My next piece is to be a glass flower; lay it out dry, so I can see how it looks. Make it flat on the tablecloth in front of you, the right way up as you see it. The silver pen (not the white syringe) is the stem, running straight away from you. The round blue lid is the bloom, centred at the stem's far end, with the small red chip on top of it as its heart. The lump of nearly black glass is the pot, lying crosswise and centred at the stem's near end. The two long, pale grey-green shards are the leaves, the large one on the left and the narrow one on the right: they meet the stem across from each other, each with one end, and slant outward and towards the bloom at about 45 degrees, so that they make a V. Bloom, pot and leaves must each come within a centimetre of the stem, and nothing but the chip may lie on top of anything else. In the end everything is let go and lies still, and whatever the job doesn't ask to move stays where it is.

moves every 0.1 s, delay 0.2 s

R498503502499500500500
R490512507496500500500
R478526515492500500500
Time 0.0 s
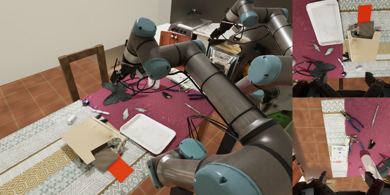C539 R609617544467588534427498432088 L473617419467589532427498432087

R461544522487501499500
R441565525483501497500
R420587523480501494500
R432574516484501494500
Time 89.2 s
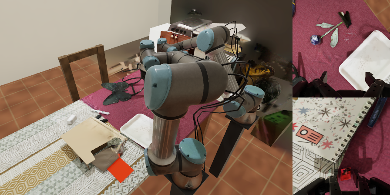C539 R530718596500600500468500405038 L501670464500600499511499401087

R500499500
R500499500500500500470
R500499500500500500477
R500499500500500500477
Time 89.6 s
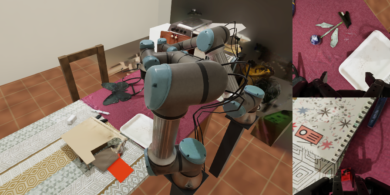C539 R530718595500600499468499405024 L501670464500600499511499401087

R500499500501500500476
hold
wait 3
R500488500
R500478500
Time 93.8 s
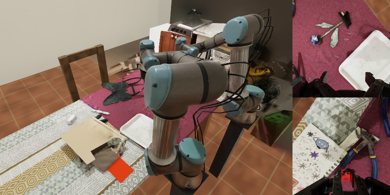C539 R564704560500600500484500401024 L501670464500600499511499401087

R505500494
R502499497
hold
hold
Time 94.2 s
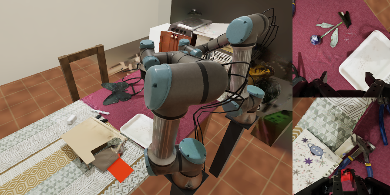C539 R567705557500600500486500401024 L501670464500600499511499401087

hold
R493500495
R473500479500497500490
R446500455500494500490
R418500427500491500490
R399501398500489500490
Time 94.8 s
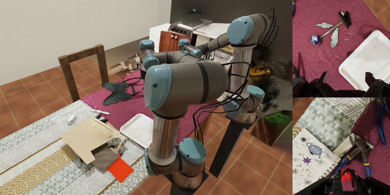C539 R564704554500600500487500401024 L501670464500600499511499401087

R417501413500491500490
R416501397500490500490
R422501390500490500490
R441501411500492500490
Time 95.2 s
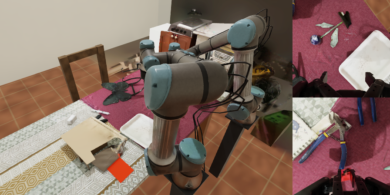C539 R542704533500600500495500400024 L501670464500600499511499401087

R447501412500493500490
R461501429500494500490
R473501449500496500490
R483501468
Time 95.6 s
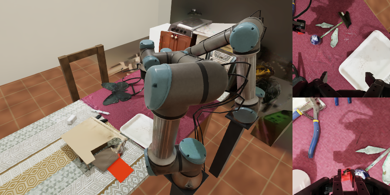C539 R528704511500600500502500400024 L501670464500600499511499401087

R491502482
R495502491
R497502496
R498501499
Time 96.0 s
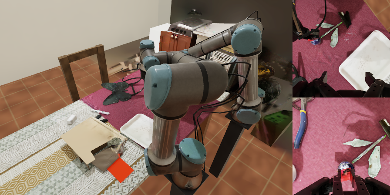C539 R524704503500600500505500400024 L501670464500600499511499401087

hold
hold
hold
hold
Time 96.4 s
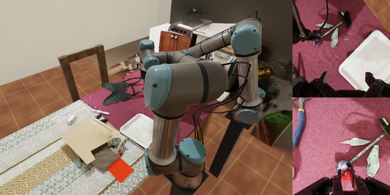C539 R523704502500600500504500400024 L501670464500600499511499401087

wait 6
R500506499
R500512500
R499518500
R499523500
R499519500
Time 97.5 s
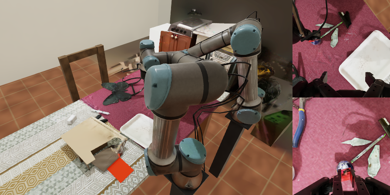C539 R523706503500600500504500400024 L501670464500600499511499401087

R499515500
R500511500
R500508500
R500506500
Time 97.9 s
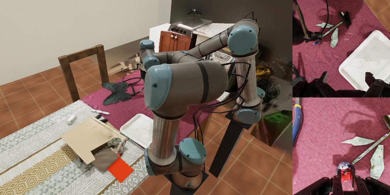C539 R523710503500600500504500400024 L501670464500600499511499401087

R500504500500500500514
R500503500500500500512
R500502500500500500512
R500502500500500500512
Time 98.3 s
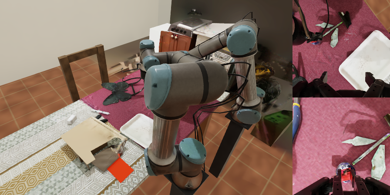C539 R523711503500600500505500400024 L501670464500600499511499401087

R500501500500500500512
hold
hold
hold
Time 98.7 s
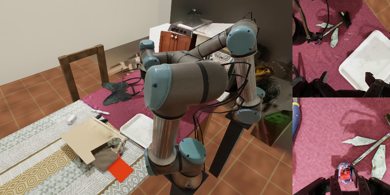C539 R523711503500600500505500400036 L501670464500600499511499401087

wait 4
R500489500
R500478500
R499464500
R499452500
R499440500500500500540
R499431500500500500540
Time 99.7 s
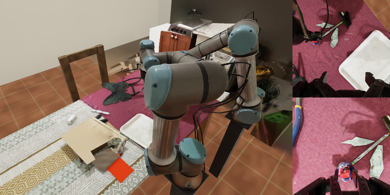C539 R523706503500600500505500400036 L501670464500600499511499401087

R499424500500500500540
R500419500500500500540
R500437500500500500540
R500455500500500500529
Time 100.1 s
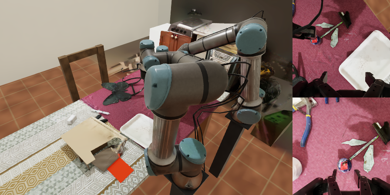C539 R523690503500600500505500400059 L501670464500600499511499401087

R500474500500500500514
R500486500500500500512
R500492500500500500508
R499496500
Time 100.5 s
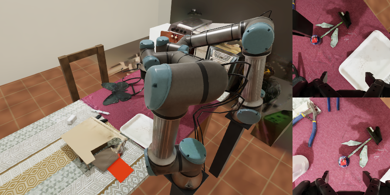C539 R523680503501600499505499400086 L501670464500600499511499401087

R499497500
hold
hold
hold
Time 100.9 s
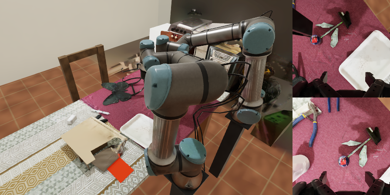C539 R523679503501600499505499400087 L501670464500600499511499401087

hold
hold
hold
hold
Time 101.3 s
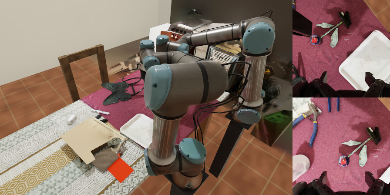C539 R523679503501600499505499400087 L501670464500600499511499401087

hold
hold
hold
hold
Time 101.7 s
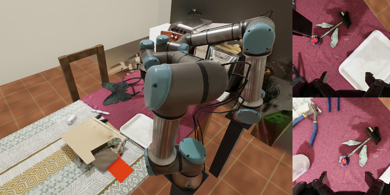C539 R523679503500600500505500400087 L501670464500600499511499401087

hold
hold
hold
hold
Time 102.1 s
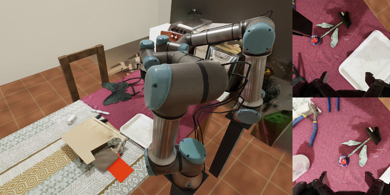C539 R523679503500600500505500400087 L501670464500600499511499401087

done
